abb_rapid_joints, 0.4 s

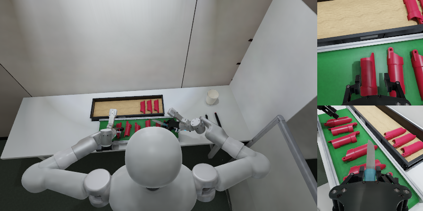R joints 58 68 -75 -115 64 26 17, 422 -94 118, 39 71 -59, 88 -48 0, 23. L joints -67 74 84 -129 -119 23 57, 423 226 92, 60 -6 -79, -7 -100 3, 48. Camera -149 -12 1237, 54 -4 -84, -5 -100 1
T_ROB_R: MoveAbsJ [58.4,68.1,-74.7,-114.7,63.6,26.2,17.4], vmax, fine, tool0;
T_ROB_R: g_MoveTo 22.9;
T_ROB_L: MoveAbsJ [-67.1,73.6,83.7,-128.7,-119.3,22.7,56.5], vmax, fine, tool0;
T_ROB_L: g_MoveTo 48.0;

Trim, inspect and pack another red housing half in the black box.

T_ROB_R: g_MoveTo 0.0;
T_ROB_L: MoveAbsJ [-65.8,76.0,84.6,-130.1,-117.4,21.9,54.7], vmax, fine, tool0;
T_ROB_L: g_MoveTo 49.1;
